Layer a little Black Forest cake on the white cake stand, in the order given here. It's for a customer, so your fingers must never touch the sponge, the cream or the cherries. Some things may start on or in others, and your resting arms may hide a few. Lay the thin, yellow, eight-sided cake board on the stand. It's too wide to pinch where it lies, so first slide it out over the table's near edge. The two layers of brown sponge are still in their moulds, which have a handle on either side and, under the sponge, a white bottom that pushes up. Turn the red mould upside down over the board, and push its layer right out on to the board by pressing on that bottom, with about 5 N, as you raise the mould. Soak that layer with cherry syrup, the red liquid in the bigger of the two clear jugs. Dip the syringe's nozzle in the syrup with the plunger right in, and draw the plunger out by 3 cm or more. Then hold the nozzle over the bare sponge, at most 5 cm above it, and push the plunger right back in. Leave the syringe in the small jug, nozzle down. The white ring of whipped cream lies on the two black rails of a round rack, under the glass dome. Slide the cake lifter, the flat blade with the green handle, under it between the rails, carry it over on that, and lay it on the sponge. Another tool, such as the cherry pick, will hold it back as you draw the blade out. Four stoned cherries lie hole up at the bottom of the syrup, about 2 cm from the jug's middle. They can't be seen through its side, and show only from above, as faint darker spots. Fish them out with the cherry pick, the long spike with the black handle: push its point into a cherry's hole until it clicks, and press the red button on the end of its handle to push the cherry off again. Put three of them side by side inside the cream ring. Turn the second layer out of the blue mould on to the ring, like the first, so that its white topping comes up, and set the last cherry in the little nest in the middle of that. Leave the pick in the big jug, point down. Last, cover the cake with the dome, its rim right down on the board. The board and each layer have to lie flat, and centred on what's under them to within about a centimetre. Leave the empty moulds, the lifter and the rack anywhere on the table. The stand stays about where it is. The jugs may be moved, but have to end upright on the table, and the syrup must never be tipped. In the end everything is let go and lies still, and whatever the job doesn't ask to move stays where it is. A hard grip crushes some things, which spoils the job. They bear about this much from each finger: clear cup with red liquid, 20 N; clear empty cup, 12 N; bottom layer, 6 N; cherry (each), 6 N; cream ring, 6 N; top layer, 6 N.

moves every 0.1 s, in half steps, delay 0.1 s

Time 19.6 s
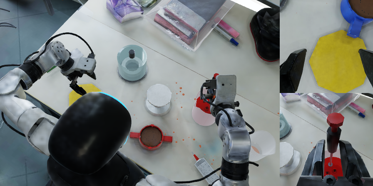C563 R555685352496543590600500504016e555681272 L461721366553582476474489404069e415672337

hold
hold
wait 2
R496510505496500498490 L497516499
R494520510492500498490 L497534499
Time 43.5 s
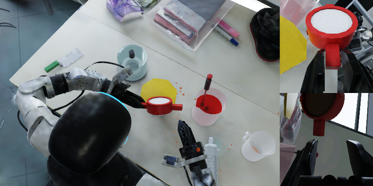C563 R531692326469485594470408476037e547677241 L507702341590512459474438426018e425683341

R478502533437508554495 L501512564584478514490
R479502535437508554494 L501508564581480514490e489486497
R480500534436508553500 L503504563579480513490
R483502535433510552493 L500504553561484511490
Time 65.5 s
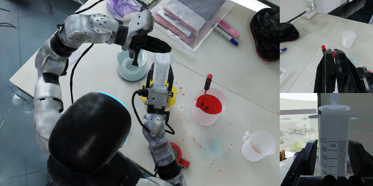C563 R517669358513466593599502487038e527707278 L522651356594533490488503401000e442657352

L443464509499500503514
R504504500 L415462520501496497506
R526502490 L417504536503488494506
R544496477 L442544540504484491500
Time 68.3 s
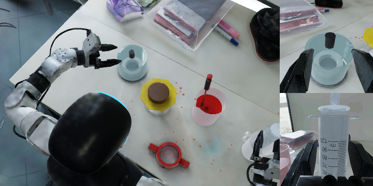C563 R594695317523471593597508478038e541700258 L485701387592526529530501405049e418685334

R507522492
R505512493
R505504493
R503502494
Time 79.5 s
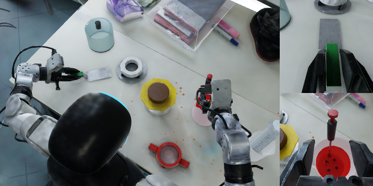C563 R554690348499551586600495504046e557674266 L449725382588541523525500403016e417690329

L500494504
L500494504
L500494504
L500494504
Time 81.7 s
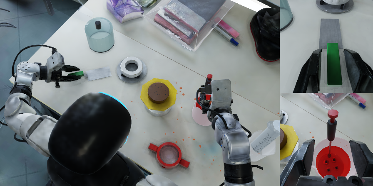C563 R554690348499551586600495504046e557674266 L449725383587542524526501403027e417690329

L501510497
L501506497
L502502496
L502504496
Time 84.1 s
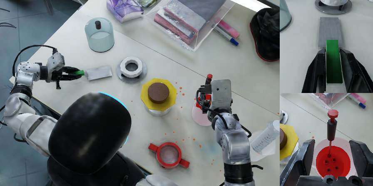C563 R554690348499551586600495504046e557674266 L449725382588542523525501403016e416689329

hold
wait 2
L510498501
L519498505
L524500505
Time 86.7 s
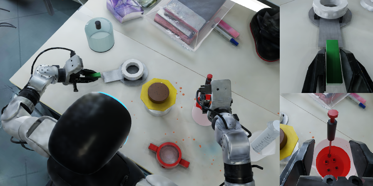C563 R554690348499551586600495504046e557674266 L465725380587543523525501403016e414691325

L516498479
L514498480
L514498480
L508498486
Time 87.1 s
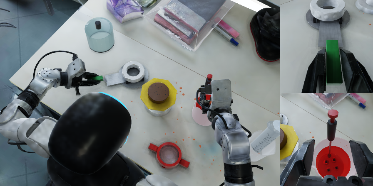C563 R554690348499551586600495504046e557674266 L467724376588542523525501403016e413690323

L505498493
hold
hold
hold
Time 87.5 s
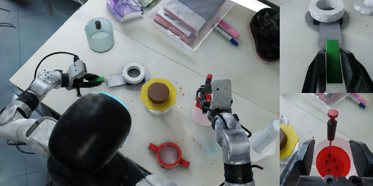C563 R554690348499551586600495504046e557674267 L468724375588542523525501403016e412690322

R500512521498500501493 L500502500
R499526539495500503493 L500506500499496498490
R502532547497502502495 L501508502
R504536539 L502508503500494500490
R503532533 L501506502
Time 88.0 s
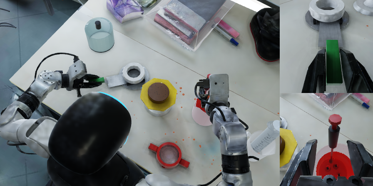C563 R554694354498552585600497504039e557676272 L468725375588542524526501403016e412691322

R504520535 L503504501
R502510524 L513504502
R502502512 L522504506
R498496505 L531506506
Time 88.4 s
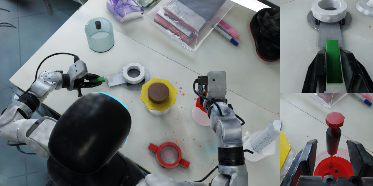C563 R554698358499553585600497503039e556678276 L470724376587541526528501404016e413691322

R496494505 L532508505
R496494505 L533508506
R496494505 L533504506
R498494504502498499461 L533506506
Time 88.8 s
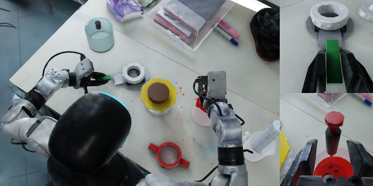C563 R554698358499553585600497503039e556678276 L474724377587541526528500404016e415692324

R499496503500498500461 L532506505
R498498501500498500475 L531504506
R500498500500500500484 L529504507
R500500500500500500484 L521504504
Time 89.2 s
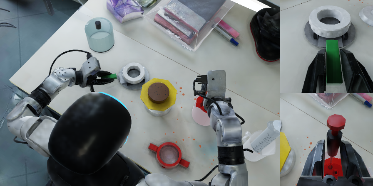C563 R554698359499552585600496504016e556678276 L480724379587542525528500404016e418693326

R500500500500500500484 L512504500
R500484500 L504498500502500499490
R500470500 L504490500
R501458497 L504480500
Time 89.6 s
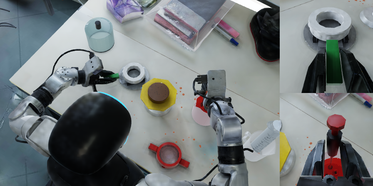C563 R554696359499552585600496504016e556677277 L481724379587542525528500404016e418693327

R502456495 L503470501
R505436484504500502490 L503466501
R506416474507500505490 L503460501
R510394465513500507490 L503472501
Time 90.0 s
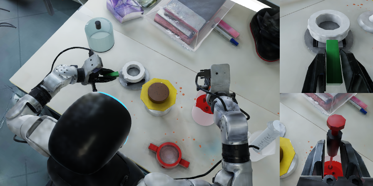C563 R555686358499551586600495504016e557673277 L481720379587542525527500404016e417692327

R506384462514498508490 L503486501
R478396464514486508490 L504494502
R445412471509472508490 L502496503
R410446482504458507490 L502496503
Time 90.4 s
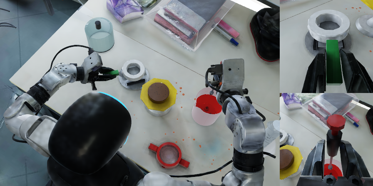C563 R554667352495543590600497507016e559665274 L481718379587542525527500404016e416691327

R393468489500450504490 L502494503
R409492494496458505490 L502496503
R434500496495468503490 L502496503
R467506498494484501490 L503496501
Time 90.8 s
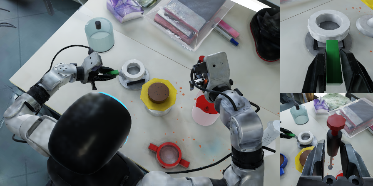C563 R538660351471540587594498533016e558661277 L481718379587542525528500404016e416691327

R486508499496494500490
R500508500
R503506501
R503506501
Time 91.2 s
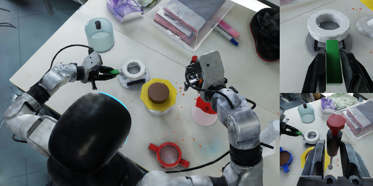C563 R535660350466541585593498538016e558661278 L481718379587541526528501404016e416691328

R503506501
R502506499
R502504499
hold
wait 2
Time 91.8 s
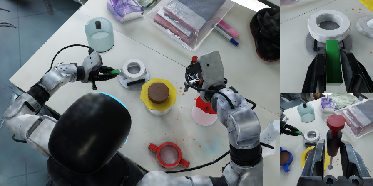C563 R535660350466542584593499538016e558661278 L481717379588541526528501404016e416690328

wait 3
L502478496
L505456493
L510430485
L515418482
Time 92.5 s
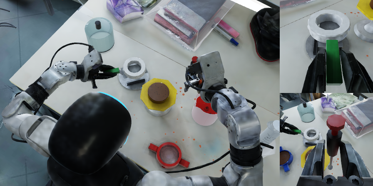C563 R535660350466542584593499538016e558661278 L482713378588541526528501404016e415689328

L530426464499508498490
L540442450499512498490
R481500511500494500490 L551466436500518500490
R463502521500486500490e496492521 L556484432501522502490
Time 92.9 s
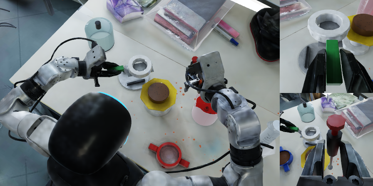C563 R535660350466542584593499538016e558661278 L488701372589540521523500403016e414684330

R441502533500478500490e492490539 L558498428499524503490
R432500538502476499490 L557506426499524503490
R442502535502480499490 L545508438498518504490
R459502525501486497490 L535508453499514503490
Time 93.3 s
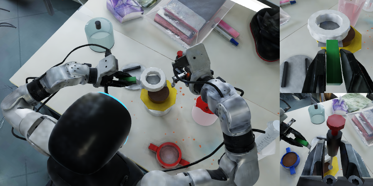C563 R524661355455542579587501550016e557660284 L498699359591540509509501400016e416685332

R481498515501494497490 L518508476498508501490
R491494508 L507506489
R498494504 L502506499
R497494502
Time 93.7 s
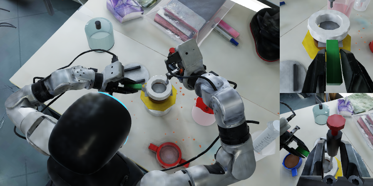C563 R521662357452543576585501553016e556660288 L501699355591541504504501400016e418686334

R497494502
R497494502
R497494502
R499496503
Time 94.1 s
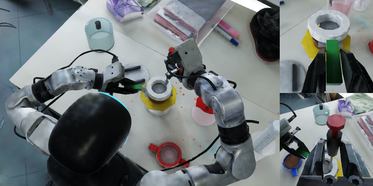C563 R521661357452543576585500553017e556660288 L501700354591541504504500400016e418686334

hold
hold
hold
hold
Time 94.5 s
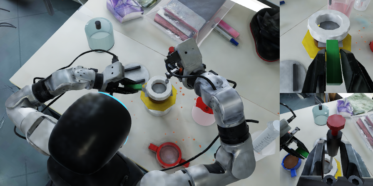C563 R521661358452543577585499553017e556660288 L501700355591541504504500400016e418686334

hold
R500512500 L500504500
R500524500 L500510500
R500534500 L500514500
R499534498 L500520500
R499530498 L499514498
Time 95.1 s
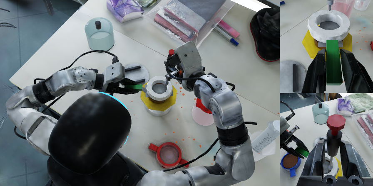C563 R521665358452543577585500553017e556662287 L501701355591540504504501400016e418687333

R499528498 L499508498
R500528500 L497504499
R500528500 L497504499
R500518500 L497504499
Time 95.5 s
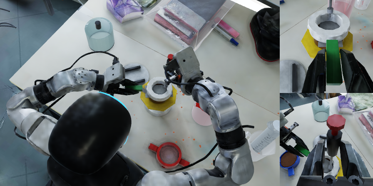C563 R521670358452543577585500553017e556665286 L502702355592540504504501400016e418687333

R500508500 L497504499
R500504500
R499506498
R499504498 L483502498
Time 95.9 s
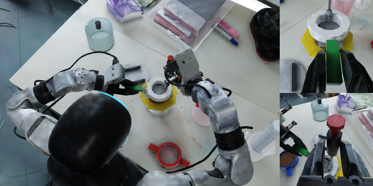C563 R521671358452543577585499553017e556666286 L501702355591540504504501400016e418687333

R499504498 L469502497
L458496499
L457496501
L456496500
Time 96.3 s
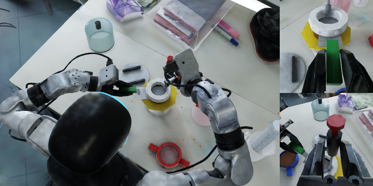C563 R521672358452543577585500553017e556667286 L496703354591540504504500400016e414685329

L455494502501500502490
L454496503
L455494502
L454496503
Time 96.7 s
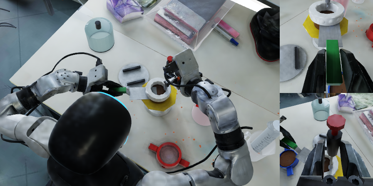C563 R521672358452543577585500553017e556667286 L488703354591541503504499400016e409682324

L454494503
L456494504
L459494505
L459506516503494498490
